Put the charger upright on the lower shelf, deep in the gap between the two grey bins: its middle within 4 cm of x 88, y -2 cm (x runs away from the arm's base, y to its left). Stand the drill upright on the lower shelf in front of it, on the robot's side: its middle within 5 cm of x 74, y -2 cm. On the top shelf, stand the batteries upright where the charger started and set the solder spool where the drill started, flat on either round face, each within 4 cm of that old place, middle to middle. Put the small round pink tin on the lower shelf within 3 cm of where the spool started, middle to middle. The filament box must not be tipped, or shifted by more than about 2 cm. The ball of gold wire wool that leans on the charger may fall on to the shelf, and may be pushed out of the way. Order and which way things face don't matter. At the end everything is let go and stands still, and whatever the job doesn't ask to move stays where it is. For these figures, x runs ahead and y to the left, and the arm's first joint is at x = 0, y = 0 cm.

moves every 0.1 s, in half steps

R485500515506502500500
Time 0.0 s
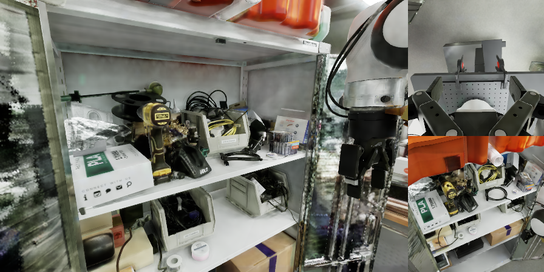C513 R580556340503600491590502543089e630461242

R468500528510504501500
R444500546518506503500
R427500559520508505500
R427500559519508507500
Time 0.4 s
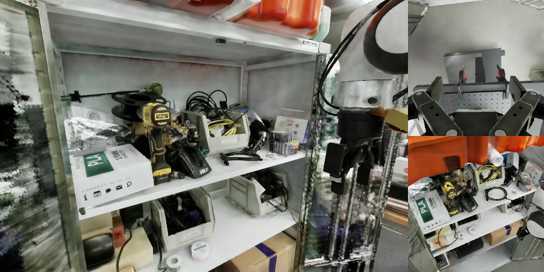C513 R574556346501600499591500542089e629461244

R425498563518508507500
R423498566519510509500
R419496568519510509500
R415496570521510510500
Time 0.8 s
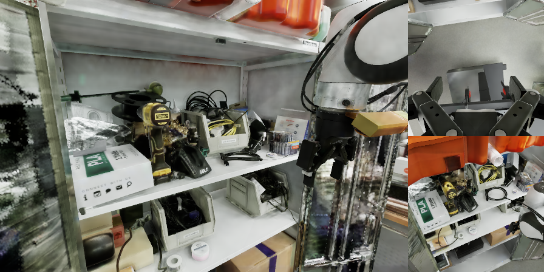C513 R564556355497599509592500538089e625459249

R413498570521508510500
R414498572521508510500
R416496572523506508500
R418496574526506506500
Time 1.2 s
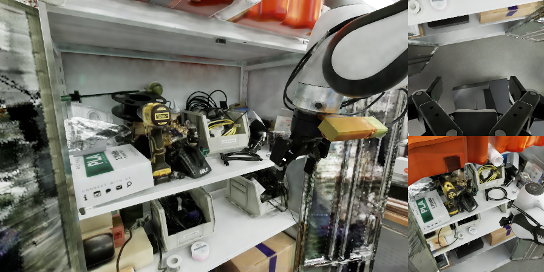C513 R553556362492598519593501535089e621458254

R418494574526506506500
R418492574528504506500
R418492576527500508500
R420490576529500508500
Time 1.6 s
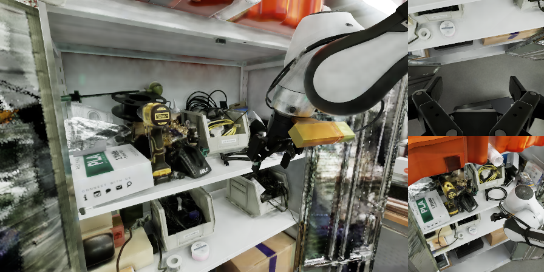C513 R539555373488593534594500535089e616458261

R420488574531496508500
R418486572533494509500
R423486566530492506500
R421484564531488508500
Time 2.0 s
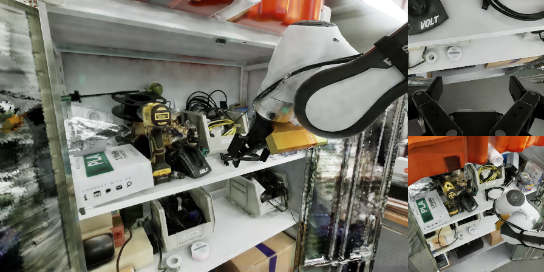C513 R528553381483586548592497538089e611458268

R417478564535484509500
R436482551527488508500
R439482544527484508500
R441476540529480508500
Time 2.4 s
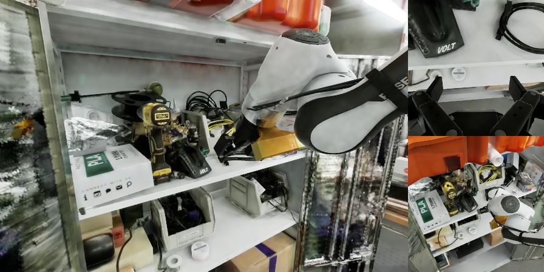C513 R519550388476577560589493545089e608459274

R449478534526482506500
R454478529524482506500
R458478525522482506500
R460476521521482508500
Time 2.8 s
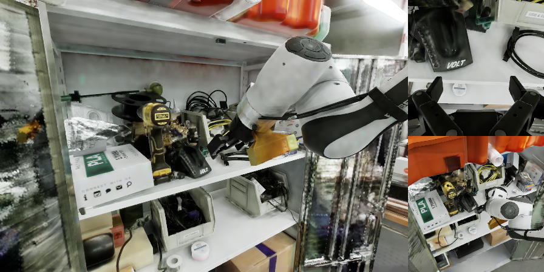C513 R513548391469568566585488552089e607460278

R467480518516484507500
R465476515519478507500
R459470515525472508500
R467474514519478507500
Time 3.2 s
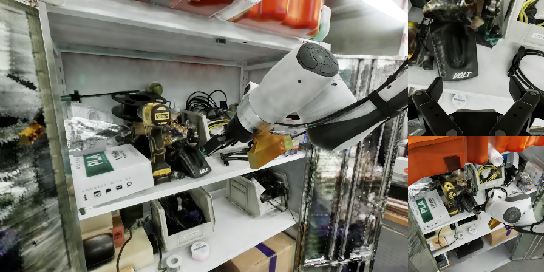C513 R509545392461560570579483559089e607460281

R477482514512486505500
R483488513506492504500
R487494507502494504500
R490496503
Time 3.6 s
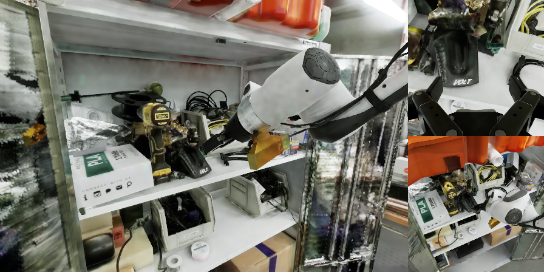C513 R507544393457557571577482561089e606461283

R490494503
R492494503
R494496504
R498498502
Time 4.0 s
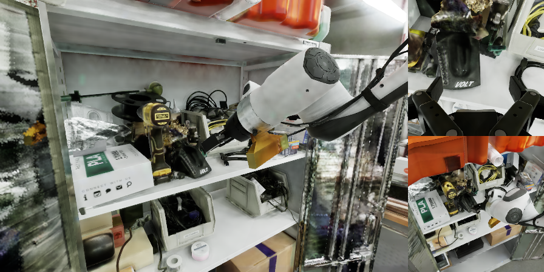C513 R506543393456556570577483562089e606461284

hold
hold
hold
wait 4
R479514506
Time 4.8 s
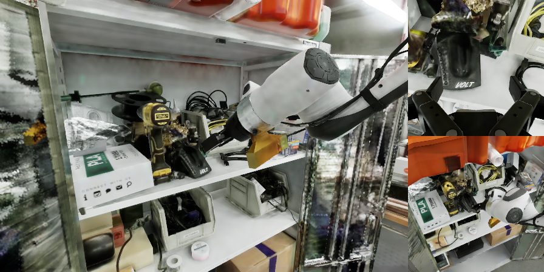C513 R506543393455556570576483563089e606461285

R459528511
R436542519
R422554528500504498500
R423554534
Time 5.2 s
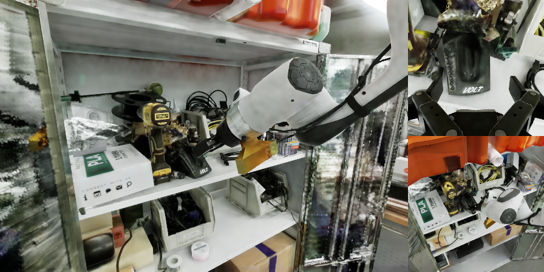C513 R500547394455556569576484563089e604463289

R429552537
R439548540
R447544542
R467532540
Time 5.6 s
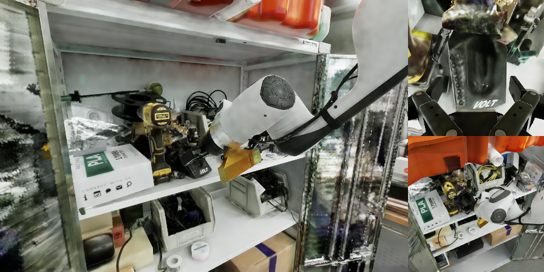C513 R491555399455557569576485563089e599468299

R483520539
R495512534502498498500
R502506530502496500500
R502508524498488504500
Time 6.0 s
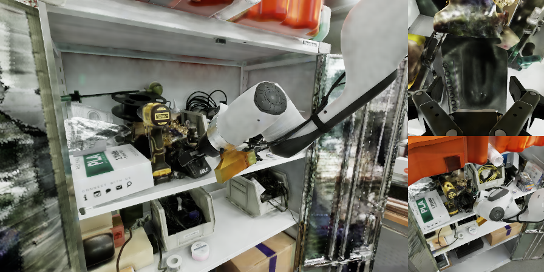C513 R490556403454557568576485564089e598471304

R497512518491480507500
R493516518485474509500
R489518517483472511500
R487518517485472509500
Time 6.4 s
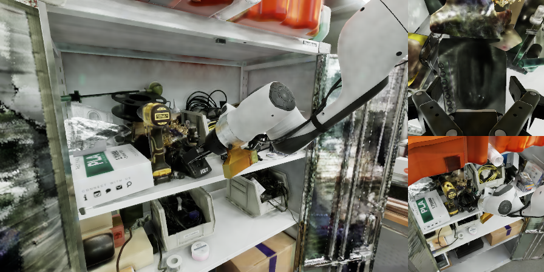C513 R490557405443558558568495573089e599474309

R485518517487474507500
R478522520492482503500
R470524520496488502500
R463522517502492500500
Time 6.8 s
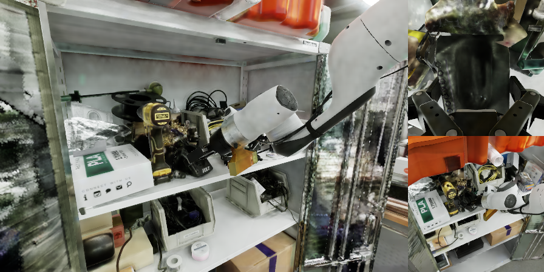C513 R489560407436560549562501578089e597479314

R461518513504494498500
R471512510e471520508
R479508508
R486504505502498498460
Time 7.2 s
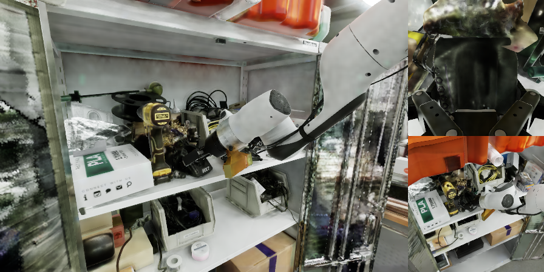C513 R486561408436559548561501579087e594481315

R490502503502498498460
R490500501502498498460
R490500501502500498460
R490500501502500498460
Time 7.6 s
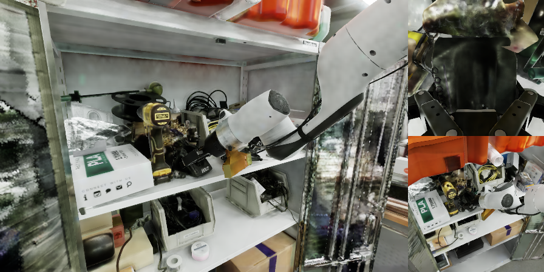C513 R486561408436559548561501579086e592481315

R492500501e498504504
R496502502e504504506
R500502502
hold
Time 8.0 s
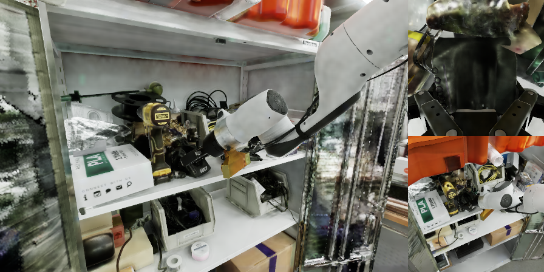C513 R485561408436559548560499580086e591482315

R508486501
R514472497
R521456494
R525442488
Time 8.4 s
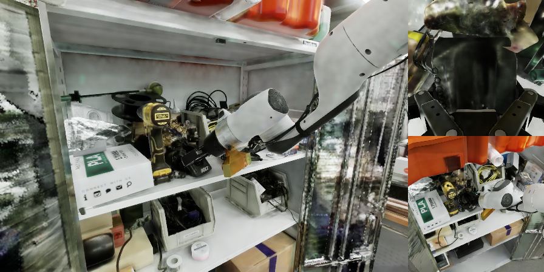C513 R486561408436560548560501580086e590482314

R521442488
R517448489
R513458491
R511470491
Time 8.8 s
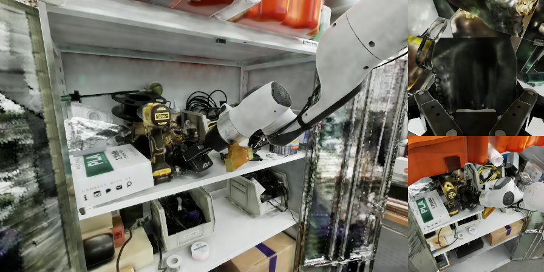C513 R487557408436560548560500580086e590480312

R511474491
R511478493
R508482495
R508492495
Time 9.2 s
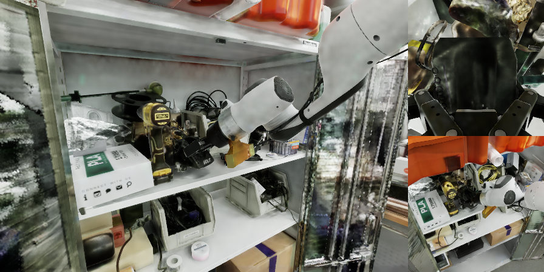C513 R488554407436559549560500580086e590479310

R506500494
R502506496
R500506498
R500504500
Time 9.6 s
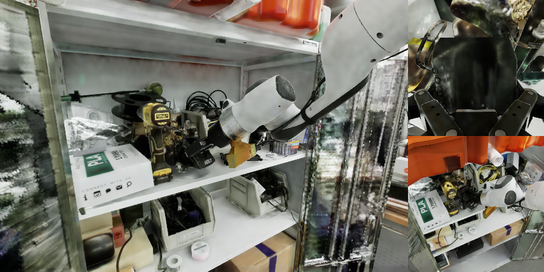C513 R488554406436560548560500580086e590478310

hold
R498500504
R498498504
R498498504
R498498504
R498498504
R498498504
R498498504
R498498504
R498498504
R498498504
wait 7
R513498483502506502490
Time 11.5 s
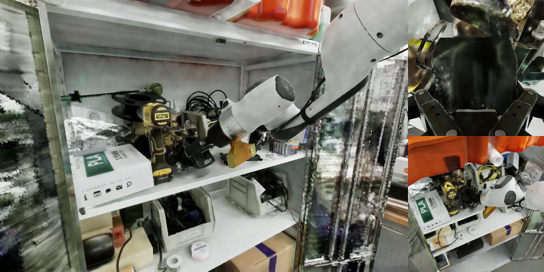C513 R488554407436559549561500579086e592478310

R522498470502512502490
R531498462502514502490
R553496440502520502490e593448465
R568492425504526502490
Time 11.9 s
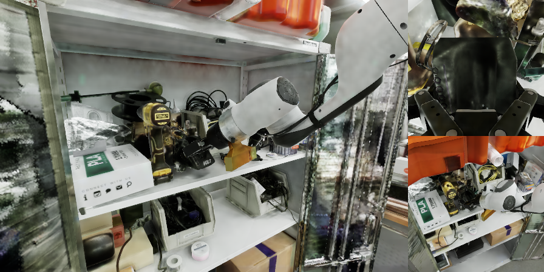C513 R489553403438556554566501575086e600474309

R574490419504530502490
R579490412506534502490
R583490408508536503490
R587488406508538503490
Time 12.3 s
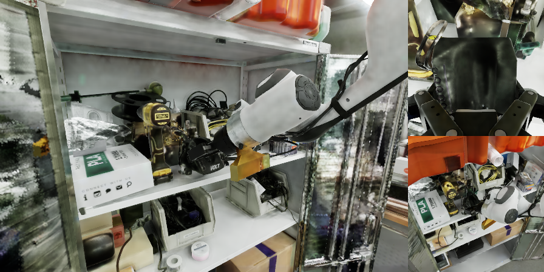C513 R496552392445554563576501565086e606467298

R595492409510542503490
R601496415510544503490
R600498421510544503490
R598516429508544503490
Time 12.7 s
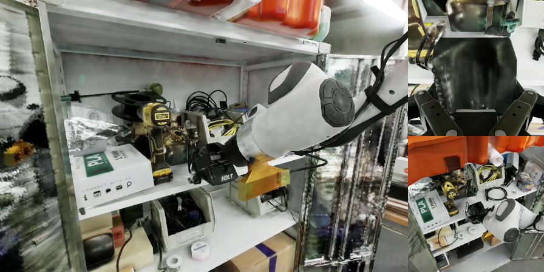C513 R505553380456552574586500551086e605460279

R593530439508542503490
R586542444506540502490
R571558459502532502490
R558568476500526502490
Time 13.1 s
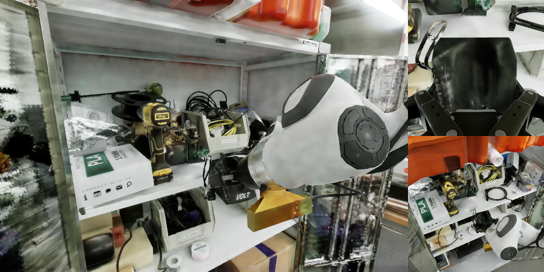C513 R515560373469551580593498537086e603459267

R547576489498522504490
R528558496496516504490
R516566503494510506490
R507574513492508505490
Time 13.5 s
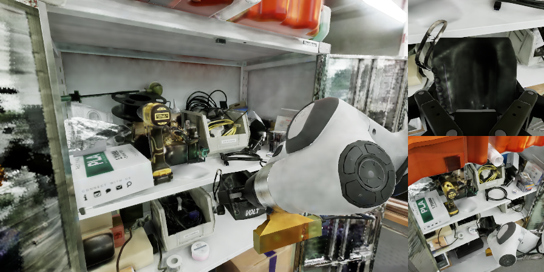C513 R522571372478552583596497528086e603459272

R505588518490506505490
R497574514492504505490
R496578522490502505490
R496578530492504505490
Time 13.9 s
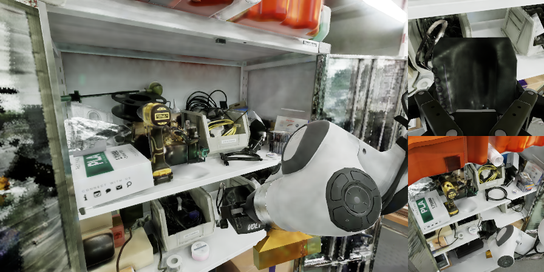C513 R524582374481554582597496525086e604462284

R499584540492504505490
R497570534492502505490
R499574540491502507490
R500574548491504507490
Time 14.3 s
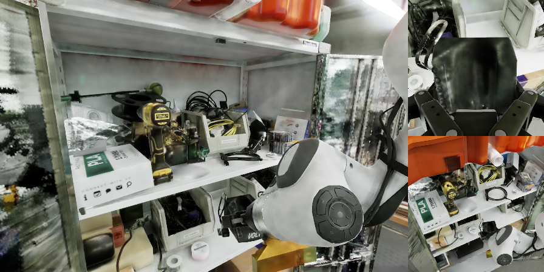C513 R526592378483557581597497523086e605466297

R504580554494504506490
R499564544494504506490
R500566548494502506490
R502566554496502506490
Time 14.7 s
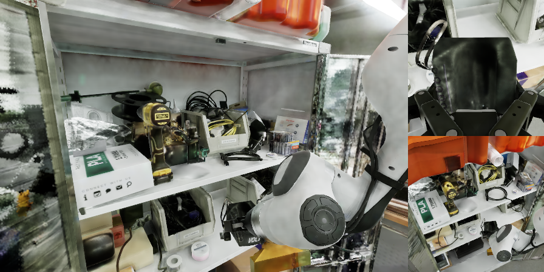C513 R529601385485558580598498520086e606472308

R507570565498502506490
R502558552
R504558556498502506490
R505556561498502506490
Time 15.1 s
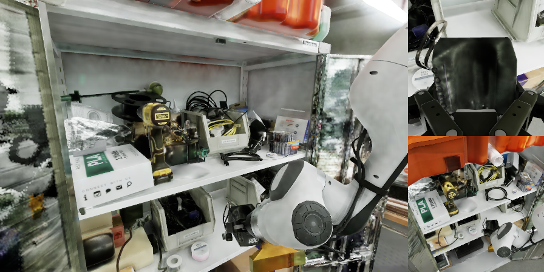C513 R532609394487559580598498518086e607479317

R511558573500504504490
R508548557
R505552561
R503552566
